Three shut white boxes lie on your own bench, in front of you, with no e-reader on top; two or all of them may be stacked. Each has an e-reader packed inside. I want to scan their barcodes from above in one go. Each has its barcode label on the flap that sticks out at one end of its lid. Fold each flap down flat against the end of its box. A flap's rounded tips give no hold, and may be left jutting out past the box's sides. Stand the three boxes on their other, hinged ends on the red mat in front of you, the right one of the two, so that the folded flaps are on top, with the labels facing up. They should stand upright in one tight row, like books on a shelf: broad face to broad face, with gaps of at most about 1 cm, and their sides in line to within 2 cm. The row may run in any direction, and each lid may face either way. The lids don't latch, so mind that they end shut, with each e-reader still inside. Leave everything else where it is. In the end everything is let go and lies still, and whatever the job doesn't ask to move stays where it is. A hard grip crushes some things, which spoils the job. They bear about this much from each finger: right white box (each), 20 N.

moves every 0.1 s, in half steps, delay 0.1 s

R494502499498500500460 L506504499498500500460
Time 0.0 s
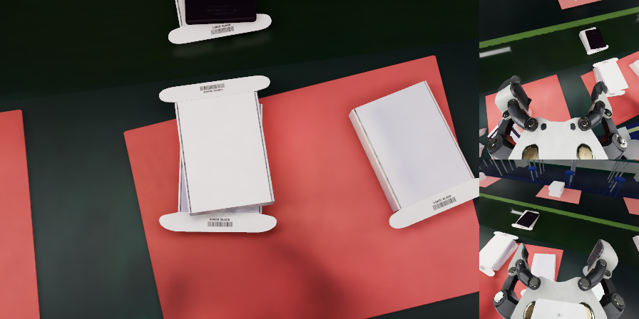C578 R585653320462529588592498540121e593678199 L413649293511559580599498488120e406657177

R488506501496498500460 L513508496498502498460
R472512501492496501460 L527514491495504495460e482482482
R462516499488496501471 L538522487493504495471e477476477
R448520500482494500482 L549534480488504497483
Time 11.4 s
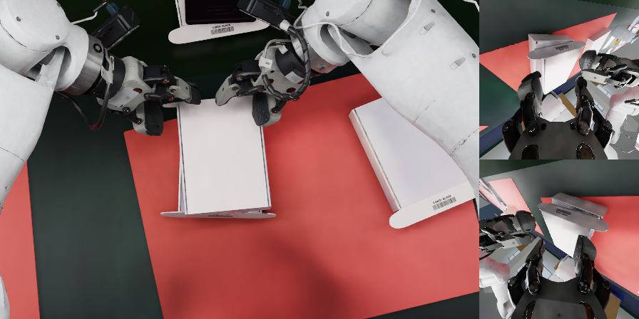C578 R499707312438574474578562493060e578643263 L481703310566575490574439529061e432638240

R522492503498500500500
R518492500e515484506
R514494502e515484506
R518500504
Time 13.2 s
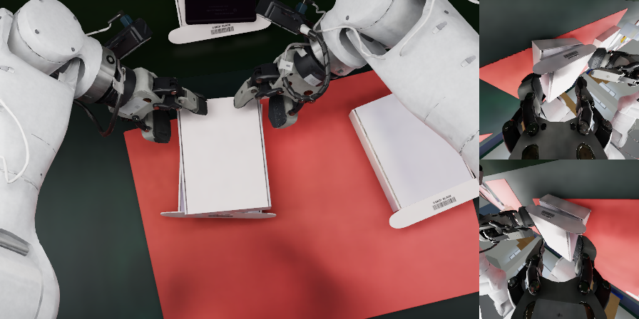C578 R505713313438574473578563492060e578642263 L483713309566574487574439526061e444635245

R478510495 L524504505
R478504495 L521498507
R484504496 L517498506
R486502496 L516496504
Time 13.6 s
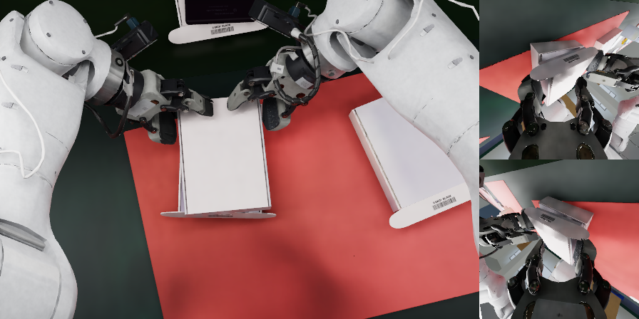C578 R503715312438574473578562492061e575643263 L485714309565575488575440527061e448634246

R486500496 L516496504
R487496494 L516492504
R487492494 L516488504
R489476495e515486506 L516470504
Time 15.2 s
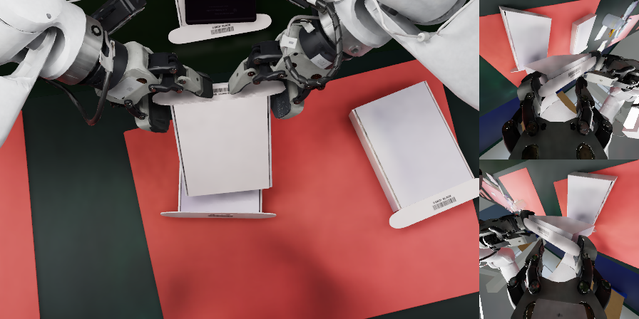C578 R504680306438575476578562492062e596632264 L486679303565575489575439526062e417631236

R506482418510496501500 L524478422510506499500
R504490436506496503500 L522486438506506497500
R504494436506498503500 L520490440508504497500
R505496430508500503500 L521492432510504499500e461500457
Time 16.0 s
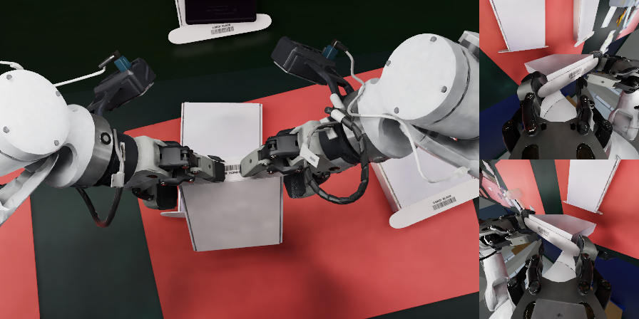C578 R508677280438577486578563499062e615636252 L491677278563578498577438517062e400633218

R505510426508498503500e538498466 L519506430508504499500
R509514425510498503500 L521508428510504499500
R506514432508498503500 L518508436508504497500
R503512442506498503500 L517508444508504497500
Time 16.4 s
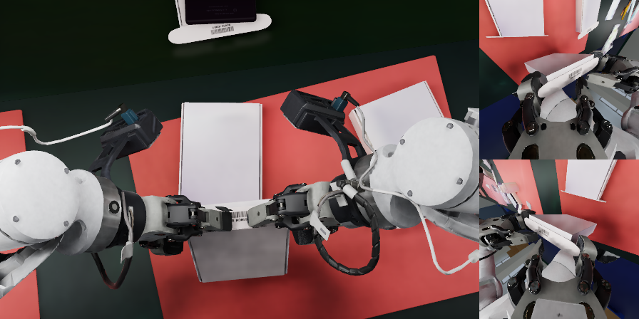C578 R510680267437577491577564504062e623637245 L493679265563578502577438512062e395634209

R502512452506498503500 L516508454508504497500
R503512456506498503500e518490484 L515506458506504499500
R500508466e515484490 L512504467506504499500
R499506472504498500500 L511504473506502499500
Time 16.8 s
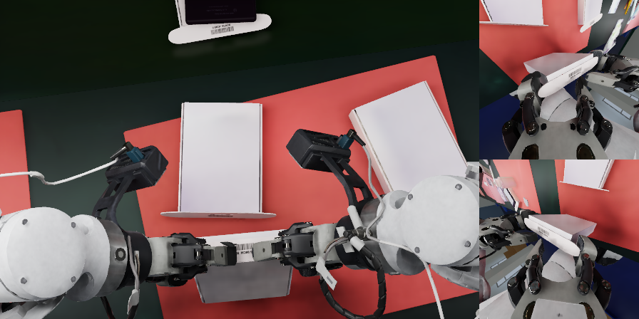C578 R512683259436577494577564506062e627637240 L494682257562578505578437509062e393635202

R499506478 L511506479
R498506480504498502500 L510504481502502496500
R496506483 L508502485504504497500e495492495
R496504485 L508502487e494490497
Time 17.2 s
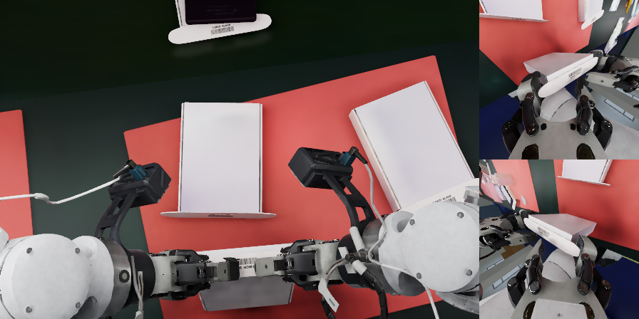C578 R513685256436577496577564508062e628636238 L495684253563578507577437507062e392635199

R496504487502500502500e506486503 L507500489
R498504488e506482503 L509500489504502499500
R499502488504498502500 L509500489
R497498492 L509498491
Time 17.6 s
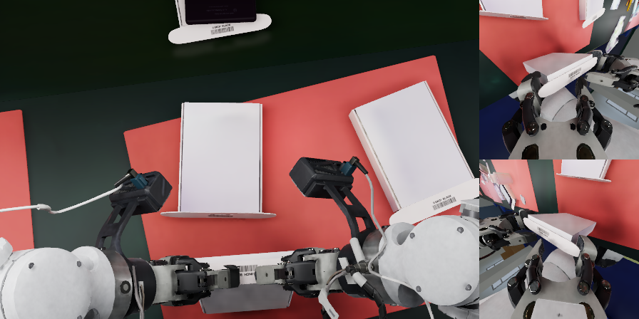C578 R513686253436577497577564508062e629634238 L495685251562578508578437506062e391634198

R495496495 L506496497
R494496497 L506494499
R494498497 L506494499
R494498497 L506494499
R494498497 L506496499
R494496497 L506496499
R496496498 L506496499
R496496498 L506496499
R496496498 L506496499
R496496498 L506496499
R496496498 L506496499
R496496498 L506496499
R497498496504500500500 L506498499504502499500
R495500495508500501500 L506500497508502499500
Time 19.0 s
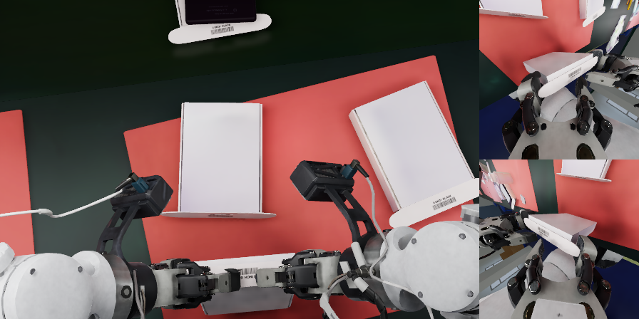C578 R513686253436577498576564509062e630634237 L495685251562578509578437505062e391634197

R495506491514500504500 L507504493516502500500
R497508492520500504500 L507506491520504498500
R498510488520498502500 L507508489520504498500
R496512487520498502500 L507510489520504500500
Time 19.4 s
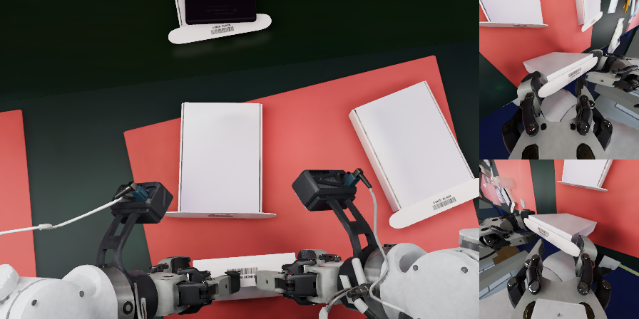C578 R513688254435576508576563516062e631634236 L495687251562577518578438497062e390633195

R495512489514500504500 L507512489514504500500
R497512490508500503500e502494500 L507510489508504499500
R497510494e499492506 L507510493
R497510496 L509508495
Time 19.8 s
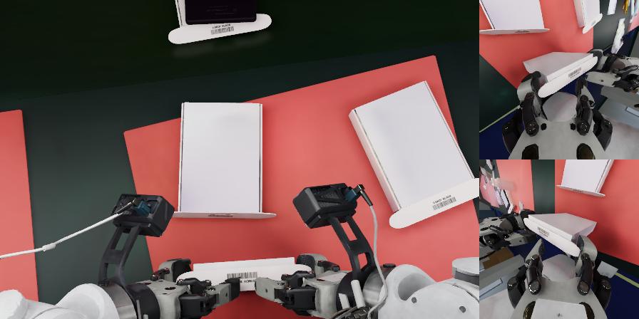C578 R513691252435574515576562521062e632634235 L495690250561576524579440490062e389633192

R496506500 L506508497
R496506500 L506506499
R496502500 L506502499
L506500499
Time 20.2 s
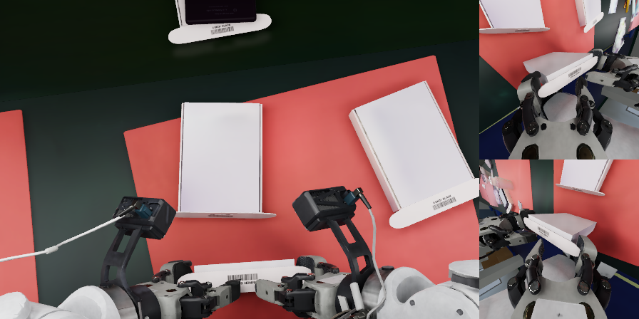C578 R513692252435574515576562522062e632634235 L495691250561576524579439490062e389633191

R502498500 L500498498
R508498499 L496498498
R512498499 L490496497
R510500501 L490498501
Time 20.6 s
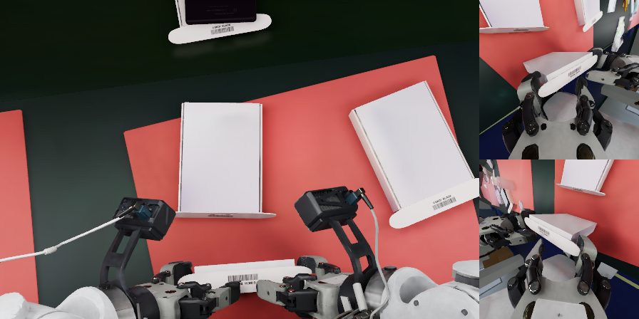C578 R513692252434573515575563522061e632633234 L495691249562575524578438489062e389632191

R512502503 L486502502
R514500504 L486502502
R516502504 L486502502
R510502503 L490502503
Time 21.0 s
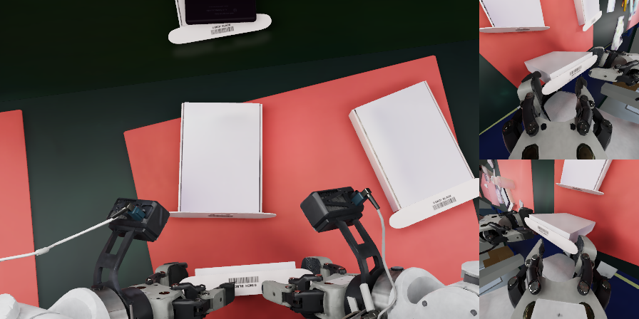C578 R515691252434573515574563522061e634632233 L493690249562575524578438489061e388631190

R506502503e501490504 L494502501
R504502502e499490506 L496502501
R505502505 L496502501
R504502502 L496502503
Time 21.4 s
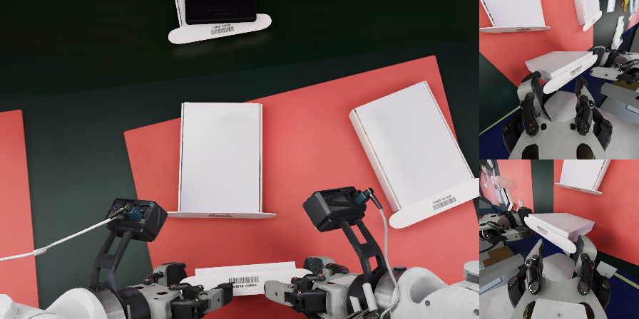C578 R515691252434573515575563522061e634630233 L493690249562574524578438489061e388630189

R504502500 L496502503
L496502501
hold
hold
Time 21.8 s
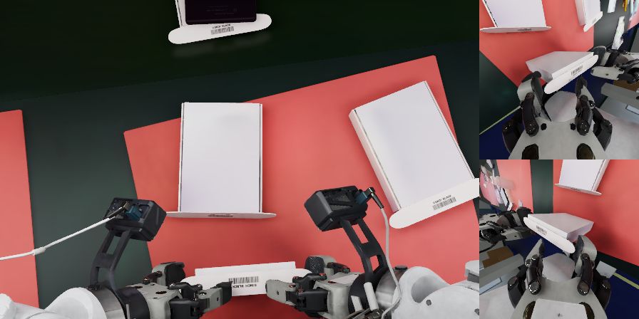C578 R516692252434574515575562522061e634630233 L493690249562575524578439489061e388630189

hold
hold
R501498512 L497500512
R501498524 L491498523
R498494546502502500500 L487492543
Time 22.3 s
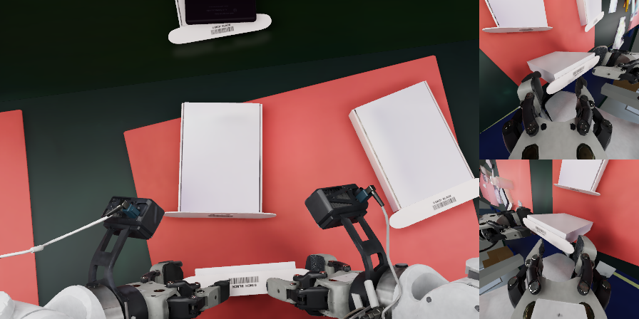C578 R516692253434574515575562522061e634630233 L492691250562575523578439490061e388630190

R497490560 L483488556502504498500
R496490564502504500500 L482490564
R496492564 L482492564502502500500
R487512559500504500500 L484510563502504500500
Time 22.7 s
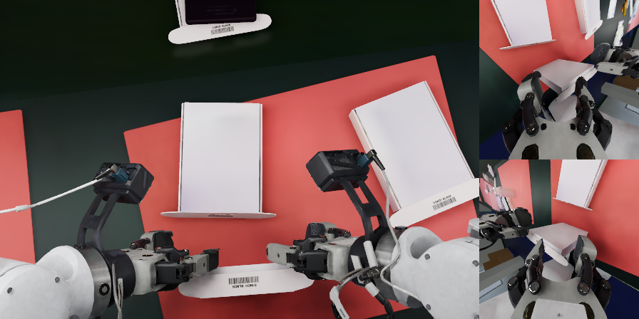C578 R516691264435574516576562521061e632630236 L488690260562575522578439488061e389631194

R481528558 L486526563
R478546548500504500500 L485546557500502500500
R479556540 L488554549
R480554530 L489552541500504500500
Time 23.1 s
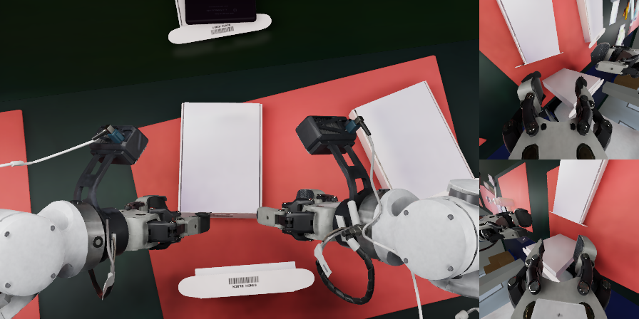C578 R513697275435574518576562519061e628633241 L485696272563575521578438487061e392635200

R481550526 L494546533e524530517
R483544520498502500500 L494540530e522528515
R486538514e479528503 L497534522
R488530513e484524500 L496528518
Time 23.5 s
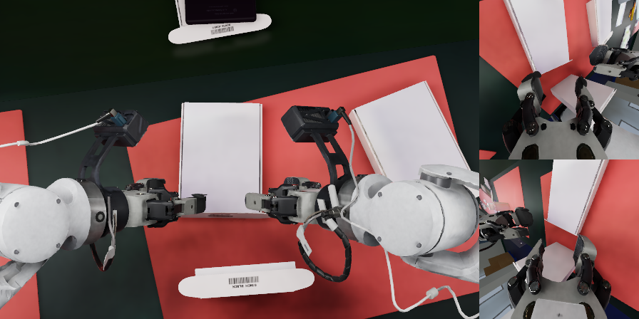C578 R509706281436574519576562518061e623637244 L483705279563575521577438485061e396640203

R489524509 L499524512
R493514505 L501516506
R496512501 L501512504
R494514501 L501512506
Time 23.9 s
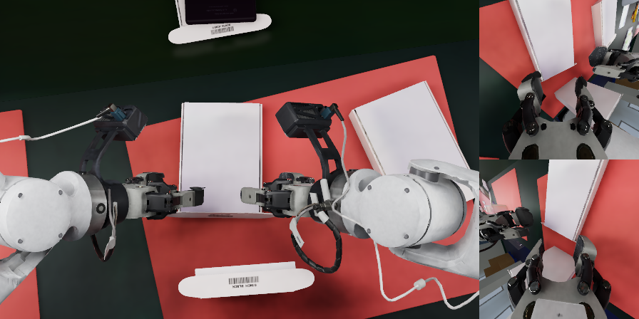C578 R508710283435574519576562518061e620640245 L483709281563575521577438486061e398642205

R494514501 L501512506500504500500
R494512501500502500500 L501510504
R496512501 L501508506
R496512501 L501510506
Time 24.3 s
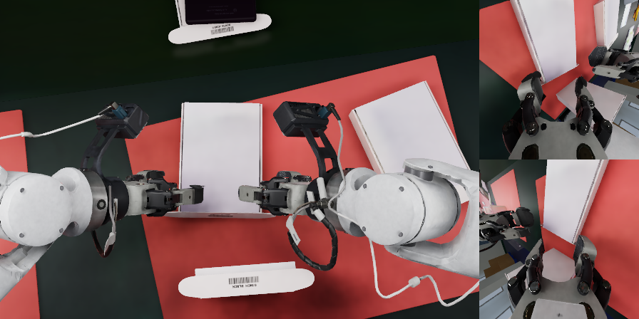C578 R507712284436574519576562517061e619641245 L482711282564575520577438485061e399642206

R496510501 L501508504
R496506500 L502504502
R496504498
hold
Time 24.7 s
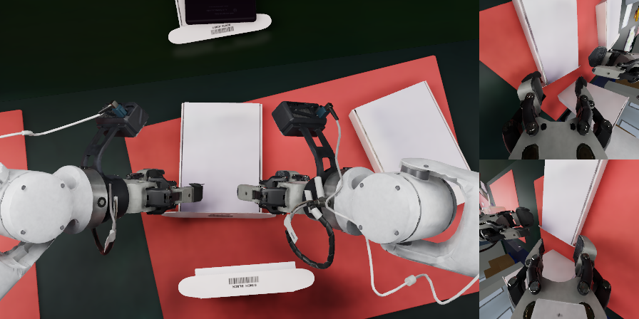C578 R507713284436574520577562517061e618642245 L482712283564575520577438485061e399643206

hold
hold
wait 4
R500512500 L502512500
R498524500 L502524500
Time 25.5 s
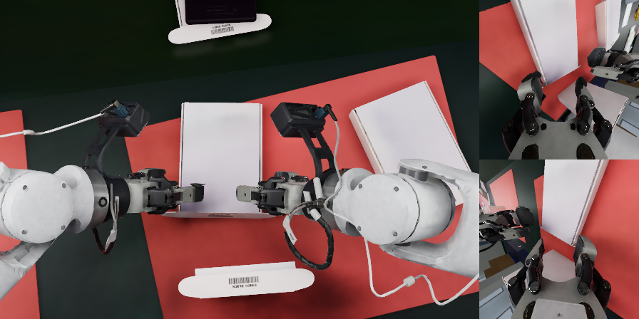C578 R506714284436574520576562517061e618643245 L482712283564575520577438484061e400643207

R498542498 L504540499
R495550495 L505552495
R495544495 L507544493
R493532495 L509532495
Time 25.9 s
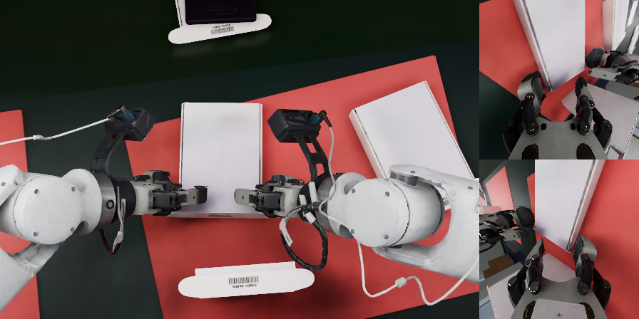C578 R506721284436574520576562517061e616645245 L483720283564575520577438484061e402646207

R486516498 L516516498
R480506498 L523508497
R480500500 L520504498
R480498500 L521502497
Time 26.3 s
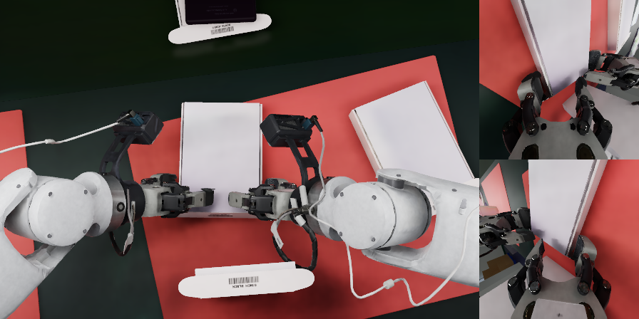C578 R504725284436575520577561517061e613647246 L485723283563575520578439484061e404647208

R482496498 L519500496
R482492496 L519498494
R484488496 L519494494
R484486496 L519490494
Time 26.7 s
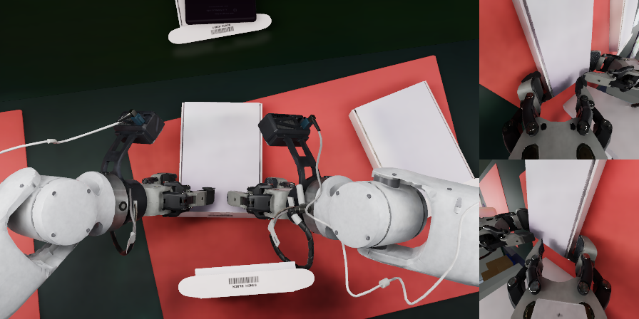C578 R503726284437575520578561516062e612648246 L485723284562576520578440485061e404648208

R484470496 L517476494
R484454496 L517460494
R484434500501496506500e510494497 L516440498
R486424502501498506500e512492498 L516428500
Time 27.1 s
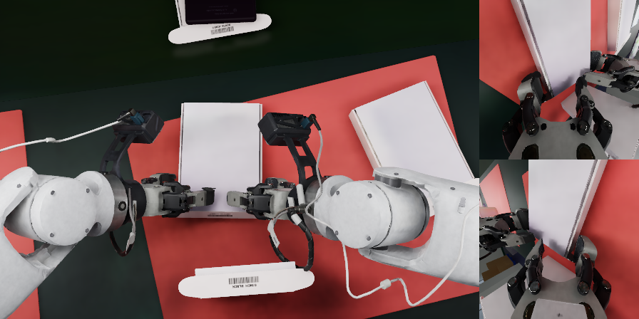C578 R503722284438576519578560516062e613647247 L485720283562576520579440486062e403646208

R486416502 L516420500e489490495
R486412498 L516416498e489490495
R486406500503496504500 L516412498
R486404498503496504500 L517412496
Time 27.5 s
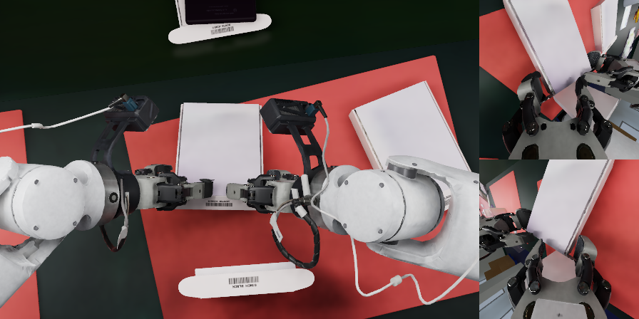C578 R503709284438576520578561515062e616644246 L485706284562576520579440486062e400643207

R491408491501496506500 L519414490500502496500
R494414483499494506500 L523420481499500496500
R502426470494494503500 L528430465493500495500
R507432463487492504500 L532438456489500495500
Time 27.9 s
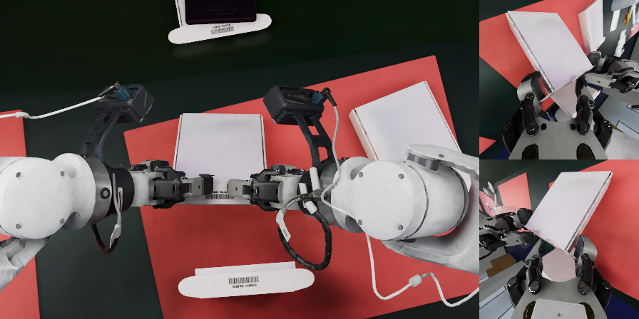C578 R504694282437576517578561515062e619639247 L486692282561577519579440489062e398639207

R509450457483492504500 L534454450484498496500
R509466459485492504500 L534468450482498496500
R504478470490494503500 L529480463489502495500e506512497
R501482476492494503500 L526486469491502495500e506514497
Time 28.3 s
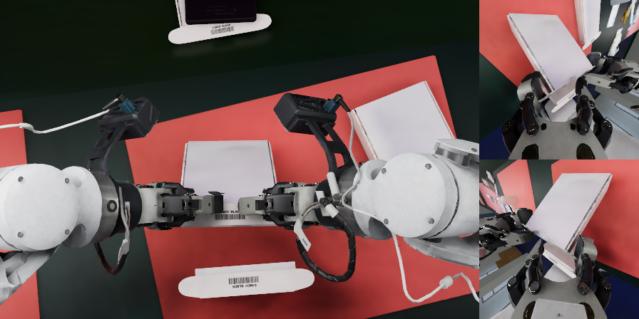C578 R508688274437577506577563511062e622636246 L490686274561578513579439498062e397638207

R501486474490494503500 L526492467489500495500
R501488474490496503500 L526492467489500495500
R501488478492496503500 L524492471491500495500
R496488485496496503500e505482505 L521492480495502495500
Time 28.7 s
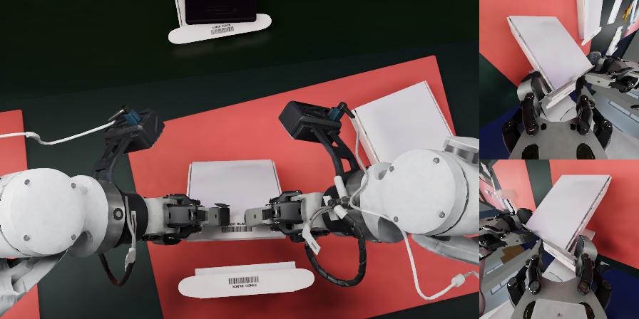C578 R510688270437578500577563507062e624634245 L492686269561578509578438504062e397640206

R496488487496496503500e503480506 L518492482495502495500
R496488487496496503500 L518492482493502495500
R496490487494496503500 L521492480493502495500
R496492487494496503500 L521494480493502495500
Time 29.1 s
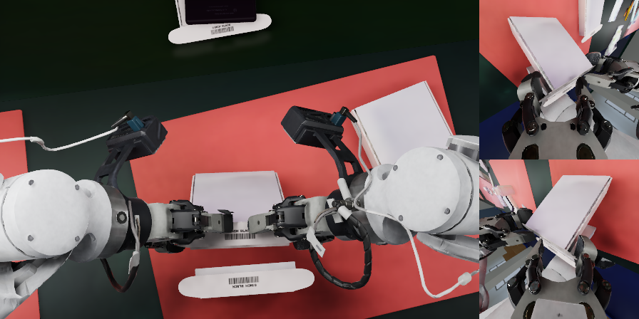C578 R511688268437578496578563505062e624632245 L493686267562579506578438507062e398640206

R498490488494496503500 L521494480491502495500
R496490487494496503500 L519494480493502495500
R493490493e501486506 L516494486497502496500
R491490495e499486506 L516492488499504496500
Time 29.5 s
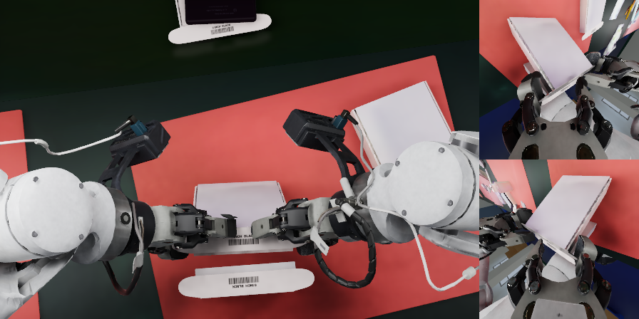C578 R512688266438578491578563503062e625632245 L494686265562578503578438511062e398641207

R492488497 L515492490499504496500
R492488497 L515492492499504496500
R490488497 L513492492
R490488497 L513492492
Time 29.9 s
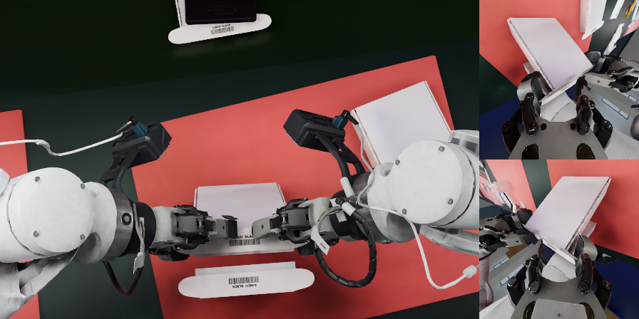C578 R512688266438578491578563503062e625630246 L494686265562578503578438511062e398641207

R490488497 L513492492
R491488495 L513492492
R491488495 L513492492
R491488495 L513492492
R489488495 L513492492
R489488495 L513492492
R491488495 L513492492
R491490495498498504500 L513492492497502496500
R491490495496498503500 L513492492495502495500
R491490495492498503500 L513492492491502495500
R491490495488498502500 L513494490487502494500
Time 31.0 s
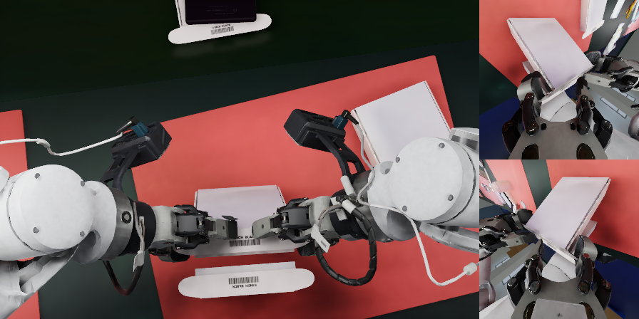C578 R512688266438577489578563501062e624630246 L494686265562578501577438513062e399641207

R491490493482498502500 L513494490481502494500
R491490495479498503500 L513494490478502495500
R491492495479498503500e485486520 L515496492476502495500
R493492495478496501500e483484522 L515496492475502493500
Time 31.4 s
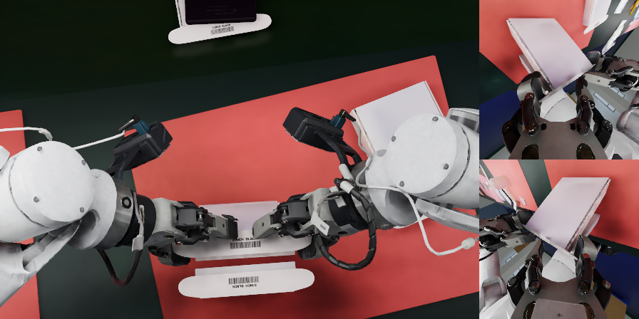C578 R512689265438576479578562492062e623630248 L494687264563577491577439521062e400641210

R493492495478496501500 L515496492475502493500
R491492495478498501500 L513496492476502495500e509488527
R491494493478498501500 L513496490478502495500e507486527
R491494493480498502500 L513498490478502495500
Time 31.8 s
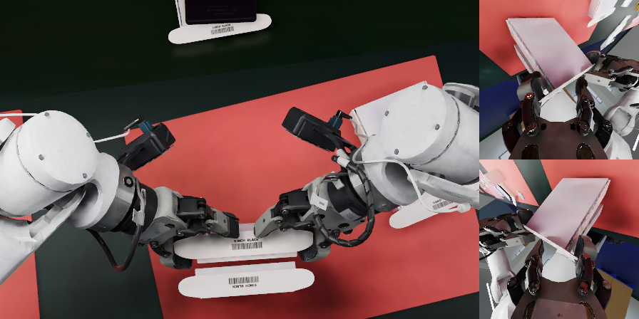C578 R513690263439572466579559483062e620629251 L495687263565573478575442532062e403641215

R491496493482498502500 L513498490483502494500
R491496495486498502500e486486516 L513498492485500494500
R491494495492498503500e490482515 L513496492491502495500e500486514
R491494495 L515496492495502495500e498480514
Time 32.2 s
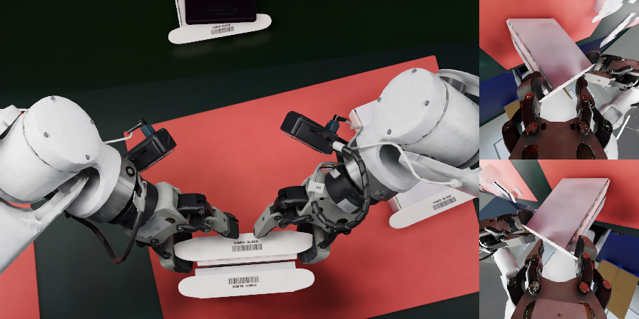C578 R513691262440568458580555476063e618629253 L495689262566569470574446539063e404640218

R489496495 L511498493
R489498495 L511502493
R489498495 L511502493
R489498493 L511500493
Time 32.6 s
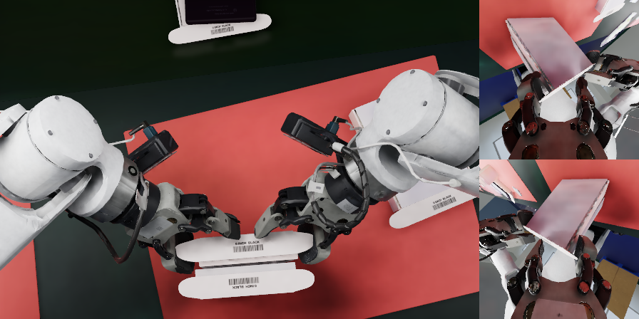C578 R513692262440568458580555476063e617628254 L495690261566569469574446539063e404637219

R491494495e495486507 L511498493e497488506
R493494495e497482510 L511496491e495486507
R499494496 L505496491
R502492496 L501494492
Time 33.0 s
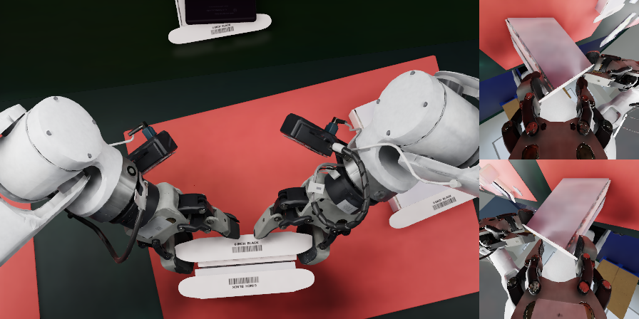C578 R513693262440568457580556476063e617626254 L495691261566568469574446540063e403636220

R506492497 L497494492
R506492499 L497494496
R510494501 L492496497
R512496501 L490496497e490482501
